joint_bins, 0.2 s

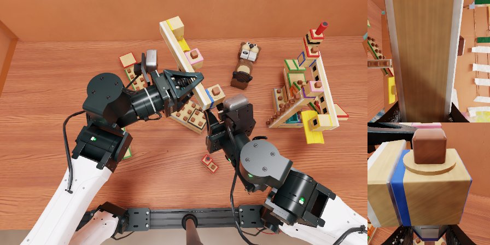R joints 55 54 54 -15 31 10, 254 -36 355, 90 39 -20, 39 -92 -4, 25. L joints -23 68 61 5 43 -86, 296 1 399, 41 -91 -2, -4 -4 100, 31. Camera 60 34 796, 34 -1 -94, -3 -100 0

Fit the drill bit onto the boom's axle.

128 127 131 128 128 128 0 128 129 126 127 126 129 0
